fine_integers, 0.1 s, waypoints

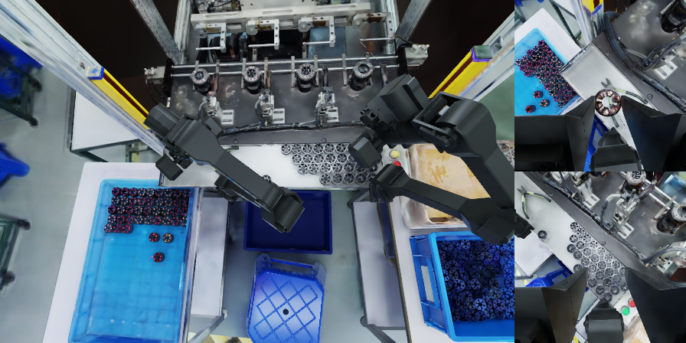R 95 -129 374, 34 33 -88, 69 -73 0, 44. L 78 333 325, 25 35 -90, 74 -67 -6, 27. Camera -187 64 1022, 28 11 -95, 3 -99 -11
9543,-12906,37447,-26767,-10663,-6661,4370,7788,33266,32500,-26173,-11444,-5620,2726

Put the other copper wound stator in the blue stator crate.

9517,-12851,37380,-26814,-10487,-6705,4381,8531,43545,31220,-24216,-14391,-5337,0
